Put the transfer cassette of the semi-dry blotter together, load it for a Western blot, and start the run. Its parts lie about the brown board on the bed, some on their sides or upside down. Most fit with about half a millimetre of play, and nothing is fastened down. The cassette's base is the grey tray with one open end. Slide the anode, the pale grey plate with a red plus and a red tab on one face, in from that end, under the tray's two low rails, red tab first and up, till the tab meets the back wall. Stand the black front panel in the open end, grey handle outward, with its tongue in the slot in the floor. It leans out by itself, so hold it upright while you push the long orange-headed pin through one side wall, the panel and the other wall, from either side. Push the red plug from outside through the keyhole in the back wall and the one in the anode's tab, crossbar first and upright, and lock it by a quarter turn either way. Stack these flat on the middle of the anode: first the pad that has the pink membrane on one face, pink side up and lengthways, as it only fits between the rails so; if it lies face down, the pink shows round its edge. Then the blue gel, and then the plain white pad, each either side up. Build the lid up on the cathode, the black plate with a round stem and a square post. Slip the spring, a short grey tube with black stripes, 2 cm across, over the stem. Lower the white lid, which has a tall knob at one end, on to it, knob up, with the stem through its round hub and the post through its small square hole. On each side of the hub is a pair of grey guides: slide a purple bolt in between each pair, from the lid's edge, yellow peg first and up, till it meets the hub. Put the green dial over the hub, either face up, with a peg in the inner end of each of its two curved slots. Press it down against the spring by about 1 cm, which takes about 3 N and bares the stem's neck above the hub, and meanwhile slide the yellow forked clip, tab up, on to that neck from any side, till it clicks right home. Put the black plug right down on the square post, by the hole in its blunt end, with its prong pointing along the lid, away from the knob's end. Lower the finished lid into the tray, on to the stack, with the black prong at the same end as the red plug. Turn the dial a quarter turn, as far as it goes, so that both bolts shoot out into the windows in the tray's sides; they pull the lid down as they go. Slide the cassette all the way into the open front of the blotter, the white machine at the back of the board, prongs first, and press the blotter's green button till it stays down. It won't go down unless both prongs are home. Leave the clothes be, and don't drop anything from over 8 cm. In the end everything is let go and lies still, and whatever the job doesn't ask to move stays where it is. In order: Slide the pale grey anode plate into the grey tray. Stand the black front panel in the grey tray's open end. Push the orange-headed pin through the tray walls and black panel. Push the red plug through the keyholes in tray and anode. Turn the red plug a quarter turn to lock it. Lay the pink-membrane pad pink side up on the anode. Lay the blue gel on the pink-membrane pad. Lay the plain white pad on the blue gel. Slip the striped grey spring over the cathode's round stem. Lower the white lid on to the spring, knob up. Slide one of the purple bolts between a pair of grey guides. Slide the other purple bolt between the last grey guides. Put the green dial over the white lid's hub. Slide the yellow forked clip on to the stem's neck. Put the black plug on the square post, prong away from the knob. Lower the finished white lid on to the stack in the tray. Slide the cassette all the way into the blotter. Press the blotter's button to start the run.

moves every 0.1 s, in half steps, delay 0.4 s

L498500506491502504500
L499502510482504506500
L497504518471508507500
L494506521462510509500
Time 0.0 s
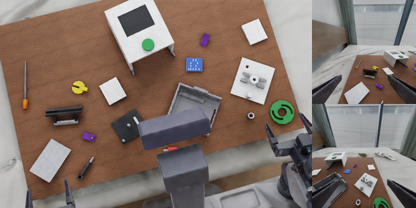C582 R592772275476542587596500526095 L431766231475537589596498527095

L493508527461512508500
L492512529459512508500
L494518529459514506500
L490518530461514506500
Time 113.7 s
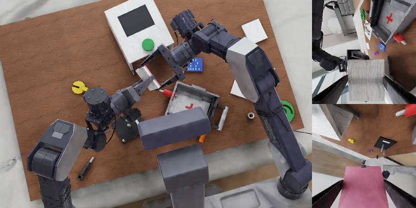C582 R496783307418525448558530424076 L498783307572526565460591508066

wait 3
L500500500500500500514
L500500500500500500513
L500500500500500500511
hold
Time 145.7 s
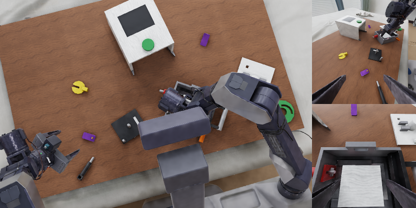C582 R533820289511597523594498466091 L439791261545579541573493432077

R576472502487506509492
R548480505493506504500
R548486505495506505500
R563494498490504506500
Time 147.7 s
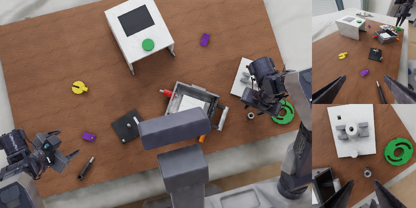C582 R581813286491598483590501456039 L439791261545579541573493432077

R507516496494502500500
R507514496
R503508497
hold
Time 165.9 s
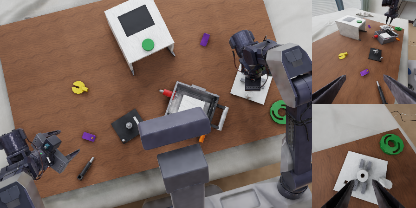C582 R584817314525597497493499400036 L439791261545579541573493432077

R504516499
R508528500
R509528496
R507524496
R505520497
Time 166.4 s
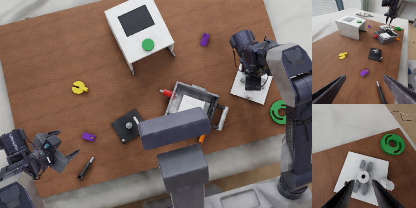C582 R585818315525597498492500400036 L439791261545579541573493432077

R505518497
R505516497
R502512499
R502512499
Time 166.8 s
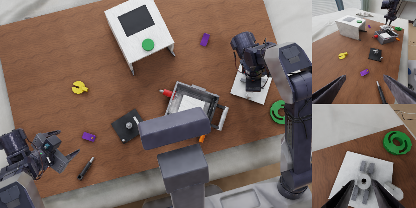C582 R586822315526597498492500400036 L439791261545579541573493432077

R502514499
R502510499
R501506498
hold
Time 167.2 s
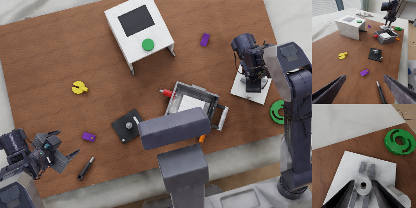C582 R587825315526596498492500400036 L439791261545579541573493432077

hold
hold
R500500500499500502463
R500500500500500500463
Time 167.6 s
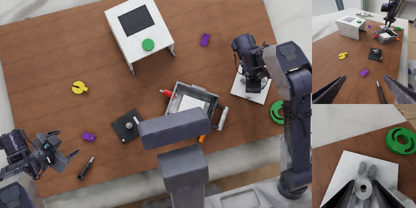C582 R587826314526596498492500400036 L439791261545579541573493432077

R500500500500500500471
R500500500500500500470
R500500500500500500470
hold
hold
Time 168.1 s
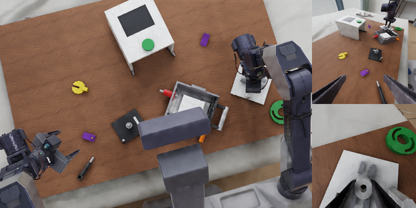C582 R587827314526597498492500400030 L439791261545579541573493432077

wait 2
R500480500
R498458501500498500490
R495452503502484501490
R492456508506472502490
R488460499504466501490
R483460493502464501490
R475460491502462501490
R472460488503462503490
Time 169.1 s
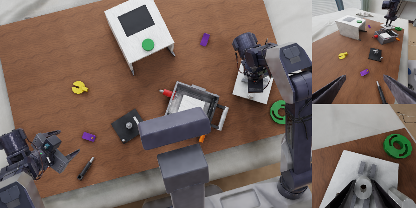C582 R587820314526597500503499400030 L439791261545579541573493432077

R467462483501462502490
R466462480502462501490
R459464476502462501490
R457466474501462502490
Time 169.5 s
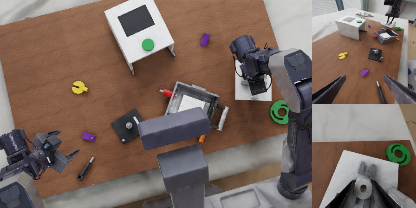C582 R584815312526596505526498403030 L439791261545579541573493432077

R451470472501460502490
R451470472501462502490
R447472467501460502490
R445474467501460502490
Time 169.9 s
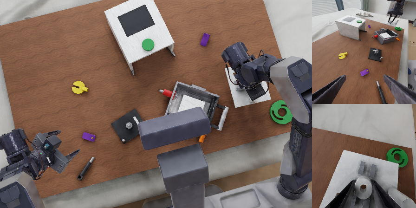C582 R576808307523597512554498416030 L439791261545579541573493432077

R441476465501460502490
R441478465502460501490
R437482464499460502490
R438484463499460502490
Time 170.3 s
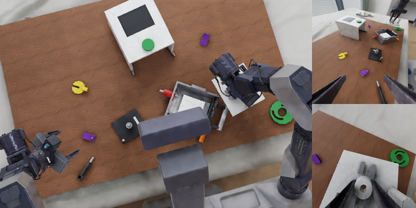C582 R568804302519597518572499430030 L439791261545579541573493432077

R435486464501460502490
R436488462500460500490
R435490464500460500490
R435490464499460502490
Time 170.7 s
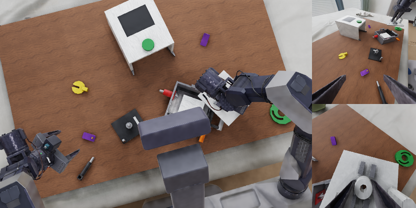C582 R555800295512597523589499455030 L439791261545579541573493432077

R437494464499460502490
R437496464501460502490
R438498467501462502490
R438500467499462502490
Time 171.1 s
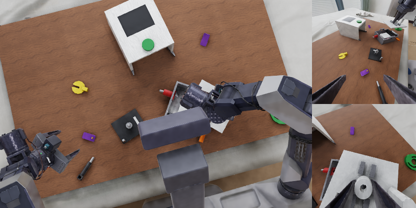C582 R545799288507597525598499478030 L439791261545579541573493432077

R442504470500462500490
R444506470499462502490
R446508471499462502490
R449510474499462502490
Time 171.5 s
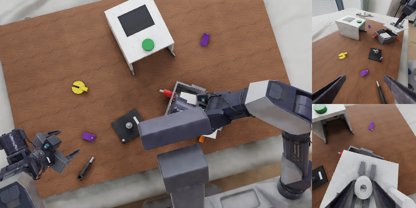C582 R534798282500597525600499506030 L439791261545579541573493432077

R452512477501462502490
R458514480501466502490
R473508486499480502490
R479510492499480502490
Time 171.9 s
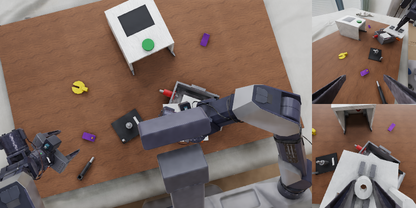C582 R523800276492597524593498537030 L439791261545579541573493432077

R479510494499474502490
R481512493500478500490
R486512496500482500490
R488512497499484502490
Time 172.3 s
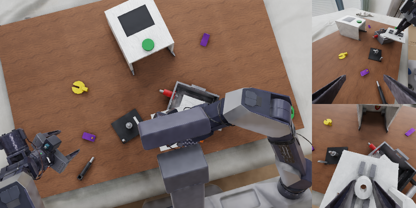C582 R518803273488597522585499553030 L439791261545579541573493432077

R490510499499486502490
R494508498500488500490
R492510500500488500490
R492512500500486500490
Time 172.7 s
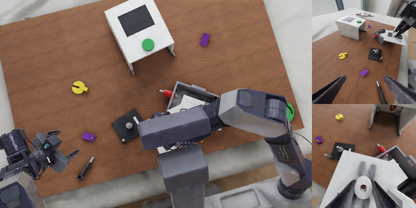C582 R514805272484597519575499566030 L439791261545579541573493432077

R496508501500492500490
hold
hold
R498496501
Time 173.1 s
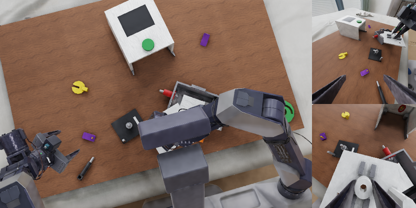C582 R512807272482597517567499574030 L439791261545579541573493432077

hold
R481500503
R462502504
R442506507
R438510506
R434512505
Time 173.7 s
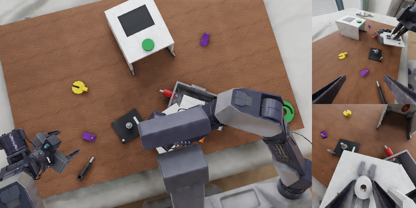C582 R512808272482597517567499575030 L439791261545579541573493432077

R434512505
R432510505
R437512502
R459510499
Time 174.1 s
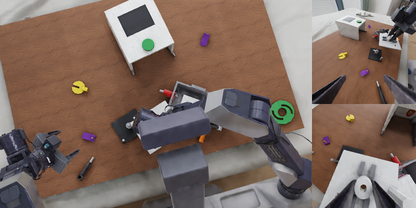C582 R500808274482597517567499575030 L439791261545579541573493432077

R467510499
R467506501500502500490
R464504503
R471506499
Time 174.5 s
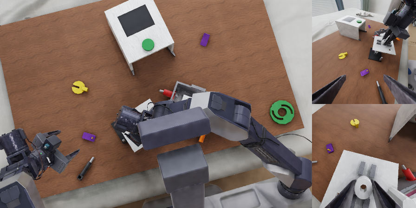C582 R490810275481597517567500575030 L439791261545579541573493432077

R484506498
R486506498
R487506501
R483506502
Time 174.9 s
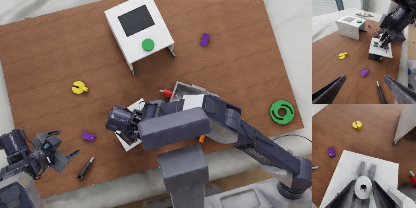C582 R484811276481597517567500574030 L439791261545579541573493432077

R485508502
R485508502
R489506501
R494504500
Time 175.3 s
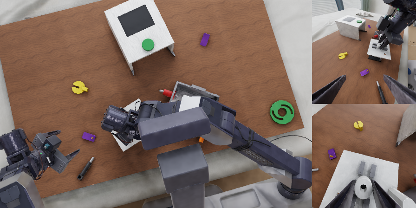C582 R481812276481597517567500574030 L439791261545579541573493432077

hold
hold
hold
hold
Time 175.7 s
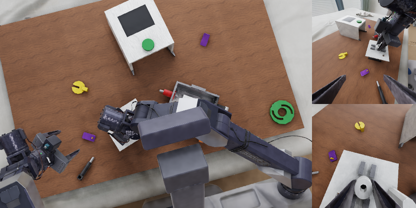C582 R479813276481597517567500574030 L439791261545579541573493432077

hold
hold
hold
R502504501
R500510500
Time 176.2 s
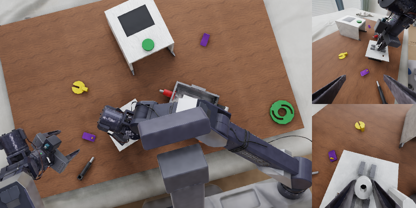C582 R479813276481597517567500574030 L439791261545579541573493432077

R500512500
R502514499
R502514499
R502512499
R501512498
R501514498
R501514498
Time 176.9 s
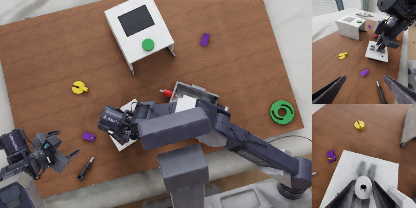C582 R479815276481597517567500574030 L439791261545579541573493432077

R502514499
R502512499
R502508501
R502508501
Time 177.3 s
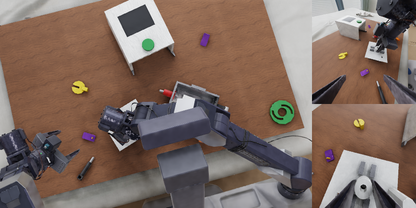C582 R479816276481597517568500574030 L439791261545579541573493432077

R502508501
R502508501
R502508499
R502508499
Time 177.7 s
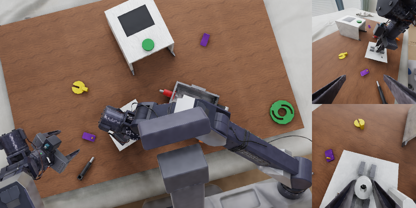C582 R479817276481597517567500574030 L439791261545579541573493432077

R501508498
R500508500
R500508500
R502508499
R502508499
R500506500
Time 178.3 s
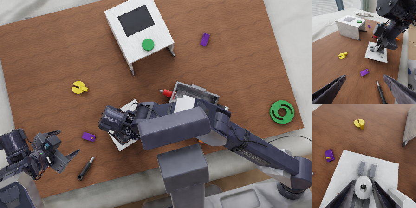C582 R479817276481597517567500574030 L439791261545579541573493432078

R500512500
R502518499
R502524499
R504528499
R507532498
R507536498
R509532496
R508526494
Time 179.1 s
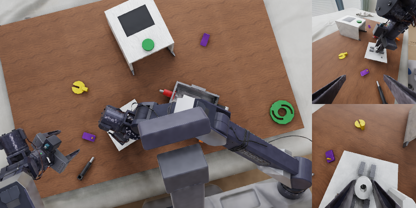C582 R478817277479596517567501574030 L439791261545579541573493432078

R509524496
R509524496
R509524496
R509524496
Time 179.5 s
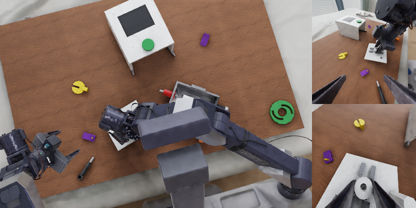C582 R478819277479596518568501574030 L439791261545579541573493432078

R509526496
R509526496
R509524496
R509524496
R509526496
R509524496
R509524496
R505516497499500498490
R502506499500500500490
R500500500
R500496500
R500496500503500503490
R501498498508498508490
R502494499510496509490
R505494497510496509490
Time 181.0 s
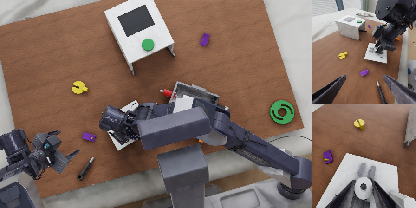C582 R478819277479596518568501574030 L439791261545579541573493432078

R505492497510498509490
R505492497510498509490
R502488499510496509490
R500480500510496511490
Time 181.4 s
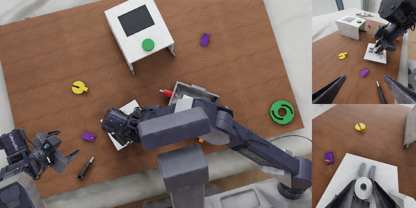C582 R477819277472593524567500575030 L439791261545579541573493432078

R498476501506498508490
R498478499
R496480499
R494480498
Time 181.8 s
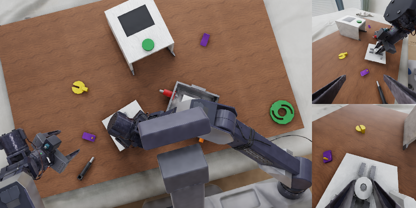C582 R478821277469590529565499576030 L439791261545579541573493432078

R494480498
R496484499
R498490499
R498496499
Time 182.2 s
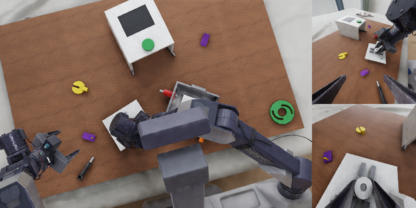C582 R479820277467590530565498576030 L439791261545579541573493432078

hold
hold
hold
R502508501
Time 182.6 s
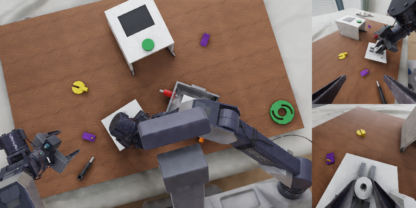C582 R478818277466589531565499576030 L439791261545579541573493432078

R502514501
R502514501
R502518501
R501520502
R501522502
R502520501
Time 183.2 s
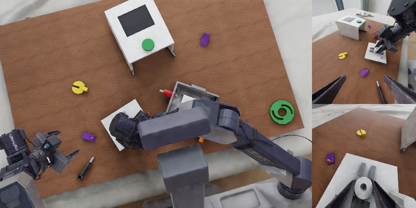C582 R478818277466589531565499576030 L439791261545579541573493432078

R502514501
R501508502
R501504502
R501504502
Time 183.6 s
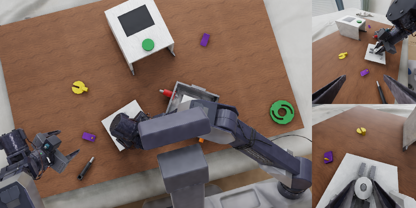C582 R478822277466589531565499576030 L439791261545579541573493432078

R501504502
R502504501
R502504501
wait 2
R502502501498500499517
R501502502498500499517
R501502502500502500514
hold
R504480493
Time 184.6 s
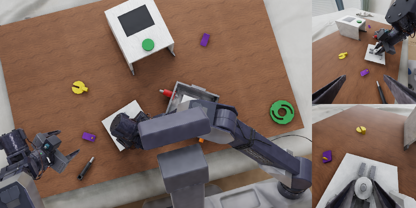C582 R478822277466589530565499576031 L439791261545579541573493432078

R509460488
R511444490499506502500
R509438496499512502500
R523440516499524502494
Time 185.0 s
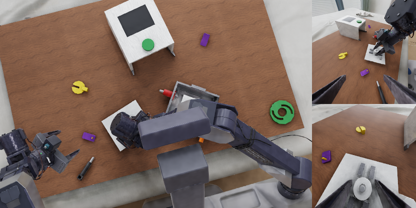C582 R479823277466589530565499576045 L439791261545579541573493432078

R532440534498532501494
R541446548498532501500
R545458556499528502500
R545468556500526500500
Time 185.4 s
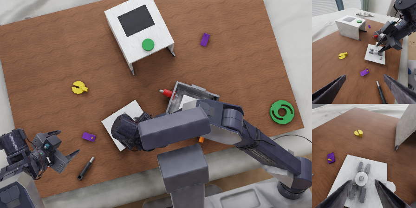C582 R482814276469590532570499571044 L439791261545579541573493432078

R549476555499522498500
R551480557498522499500
R550482559499522502500
R552486560500520500500
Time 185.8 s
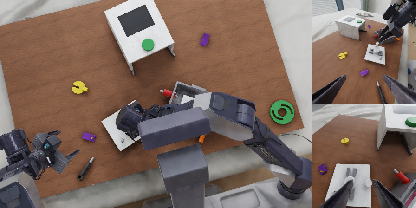C582 R489806284475590536583501555040 L439791261545579541573493432078

R552488560498520499500
R552490560498520499500
R552492562499520502500
R552496560500520500500
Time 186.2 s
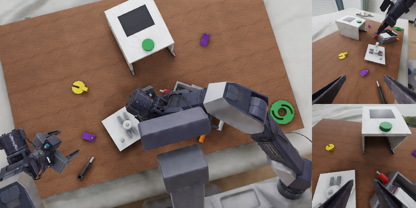C582 R500802296482590539591500541040 L439791261545579541573493432078

R552498560498520499500
R550500561498520501500
R551500563500520500500
R551498565502520501500
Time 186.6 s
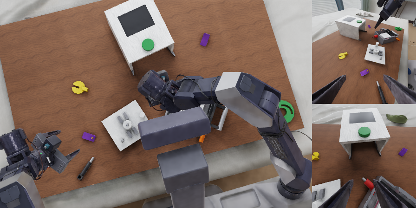C582 R509801306487591540595500531040 L439791261545579541573493432078

R550504561500520500500
R550508561498520499500
R550510561498520499500
R550514561500522500500
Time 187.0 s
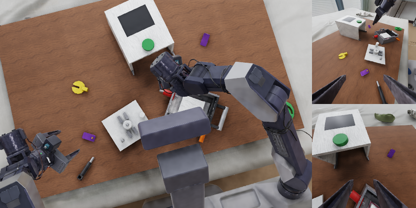C582 R518802317492591540598500519040 L439791261545579541573493432078

R548520559498522499500
R549522557498520499500
R548526559498522499500
R547530556498526499500
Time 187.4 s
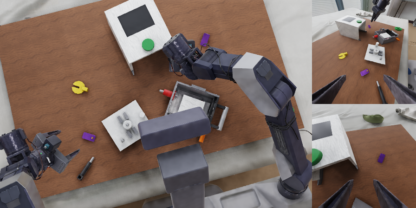C582 R528803329497592540600501506040 L439791261545579541573493432078

R542532551499524498500
R527524530499514498500
R519524522498514499500
R517526521498516499500
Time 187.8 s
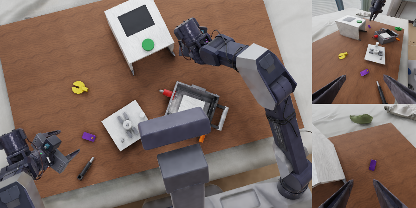C582 R537807340503592539600501491040 L439791261545579541573493432078

R519528524498514499500
R516526517496512499500
R511520513498510499500
R506514510500508500500
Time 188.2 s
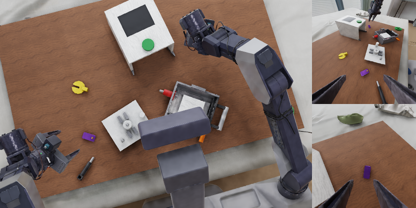C582 R543811347508592538597501478040 L439791261545579541573493432078

R505514505498508499500
R505514505498508499500
R505516505501508498500
R505518505501508498500
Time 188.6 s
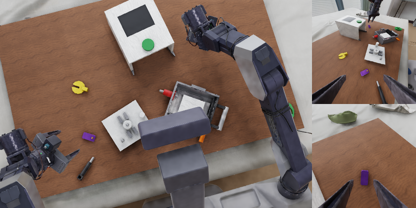C582 R545815350511593536596500472040 L439791261545579541573493432078

R503516505498506499500
R503508503
R504504501
hold
